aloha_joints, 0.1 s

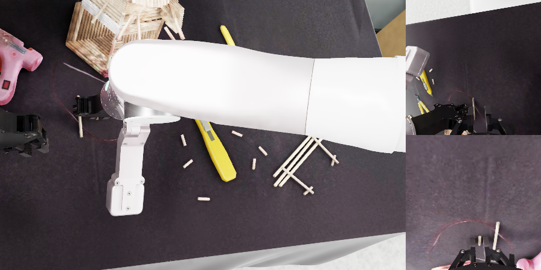R joints 84 -1 -116 -66 -22 -11 53, 464 70 18, 27 6 -96, -2 100 6, 13. L joints -70 61 88 -93 37 -54 -26, 385 170 88, 0 -57 -82, 0 82 -57, 17. Camera 159 184 709, 34 -35 -87, -13 -94 32
[-1.221, 1.073, 1.540, -1.621, 0.653, -0.943, -0.460, 0.25, 1.465, -0.018, -2.028, -1.150, -0.379, -0.194, 0.923, 0.18]

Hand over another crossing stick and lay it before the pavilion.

[-1.221, 1.073, 1.540, -1.621, 0.653, -0.943, -0.460, 0.26, 1.501, 0.112, -1.982, -1.299, -0.429, -0.263, 0.949, 0.18]
